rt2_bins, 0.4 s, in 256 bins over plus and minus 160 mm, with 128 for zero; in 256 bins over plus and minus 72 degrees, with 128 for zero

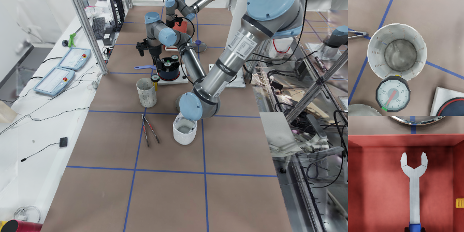R 461 -412 78, 0 0 -100, 5 100 0, 16. L 514 228 264, 0 1 -100, 38 -93 0, 75. Camera 369 1119 1017, 3 -57 -82, -100 -4 0

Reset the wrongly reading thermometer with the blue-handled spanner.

0 128 128 131 128 128 128 255 112 92 123 128 128 69 34
